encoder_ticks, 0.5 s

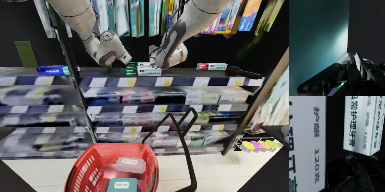R joints -98 -55 134 -105 32 183 114, 649 -135 21, 75 10 -65, 65 3 76, 7. L joints -84 58 49 -107 -16 192 44, 643 115 32, 82 -15 -56, 56 0 83, 8. Camera -217 -4 198, 88 -2 -47, -2 -100 1
928,1417,3576,852,2417,4134,3345,7,1089,2711,2606,828,1864,4232,2544,8

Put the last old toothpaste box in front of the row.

986,1415,3532,827,2434,4155,3368,8,1045,2746,2647,830,1833,4239,2525,8
